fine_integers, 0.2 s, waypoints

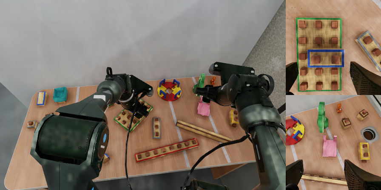R 271 -251 200, 49 -18 -85, -35 -94 0, 60. L 329 34 77, 17 -18 -97, -70 -71 1, 78. Camera -31 33 657, 59 -6 -80, -10 -100 0
27088,-25078,19972,28849,-5176,8189,6027,32940,3355,7654,27885,-11435,3462,7775

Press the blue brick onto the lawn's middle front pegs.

27088,-25078,19972,28849,-5176,8189,5952,33286,2702,6514,27925,-11619,3635,7532
